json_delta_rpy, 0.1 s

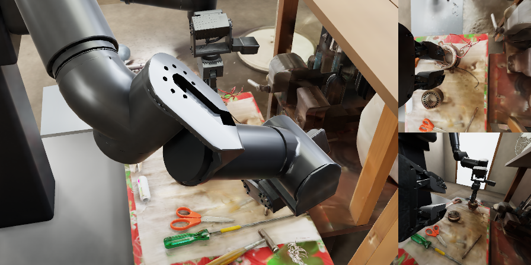R 294 -190 246, -19 88 -43, 30 -37 -88, 34. L 334 128 99, 0 0 -100, 1 -100 0, 28. Camera 102 -855 923, 15 72 -68, 98 -20 0

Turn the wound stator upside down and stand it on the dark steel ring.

{"left": {"position": {"x": 0.3, "y": 0.0, "z": -2.6}}}
